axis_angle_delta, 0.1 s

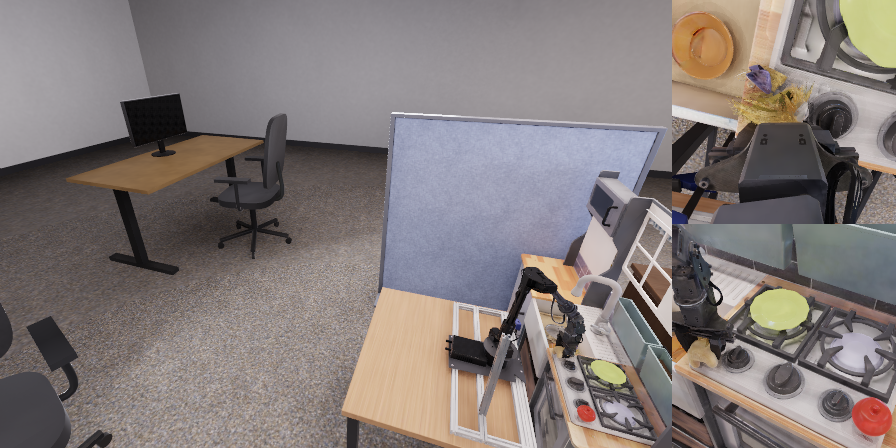R 226 112 27, 2 1 -100, 27 -96 -1, 36. Camera -249 -997 997, -31 84 -46, 94 34 0

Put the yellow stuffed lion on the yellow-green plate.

position: 0.0 0.0 0.2; rotation: -0.51 0.86 -0.04 0.3; gripper: 0.0
